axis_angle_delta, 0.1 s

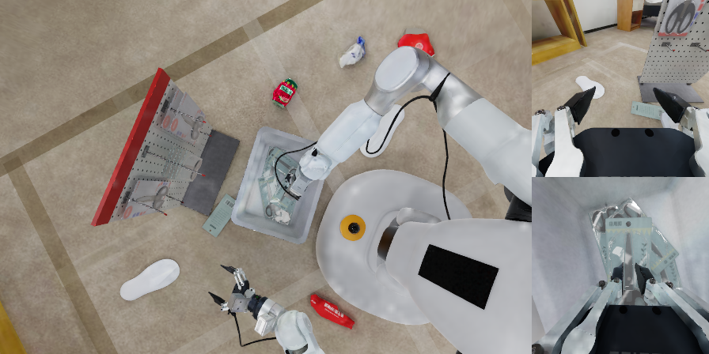R 369 -44 75, 11 35 -93, 98 -19 4, 19. L 505 324 309, 90 0 -43, 0 -100 0, 95. Camera 465 -18 1184, 1 -4 -100, -93 -37 0

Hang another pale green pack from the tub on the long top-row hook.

right position: 0.2 0.0 0.7; rotation: 0.04 -0.80 0.60 0.6; gripper: 0.6
left position: 0.0 0.0 0.0; rotation: -0.41 -0.87 0.27 0.1; gripper: 9.5
